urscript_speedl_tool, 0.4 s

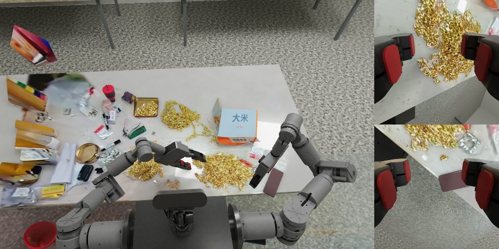R 407 1231 471, 2 100 -1, 72 -1 69, 106. L 49 1327 600, 62 78 11, 77 -63 10, 105. Camera 1380, 0 83 56, 100 0 0

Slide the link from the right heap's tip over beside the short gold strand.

speedl(in_tool([0.000, 0.000, 0.000, 0.00, 0.00, 0.00]), a=5) # right
rq_move(0) # right
speedl(in_tool([-0.038, -0.005, -0.007, 0.00, 0.00, 0.00]), a=5) # left
rq_move(0) # left
